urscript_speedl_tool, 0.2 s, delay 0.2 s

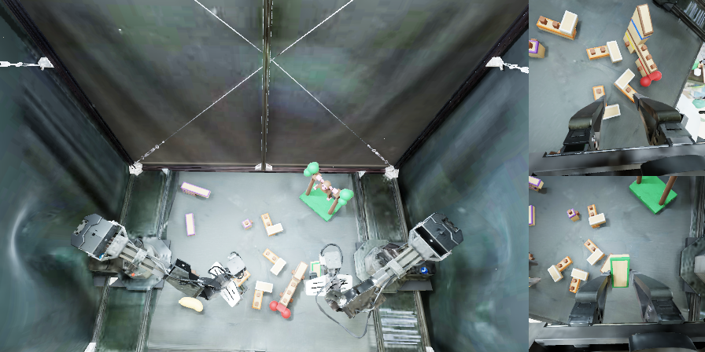R 193 1054 167, -19 81 56, 98 13 13, 30. L -59 1112 143, 59 79 20, 57 -22 -79, 45. Camera 1241, 1 89 45, 100 -2 0

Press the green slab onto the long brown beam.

speedl(in_tool([-0.085, -0.101, 0.009, -0.45, -0.80, 0.89]), a=5) # right
rq_move(255) # right
speedl(in_tool([0.001, 0.000, 0.025, 0.03, 0.02, 0.17]), a=5) # left
rq_move(63) # left
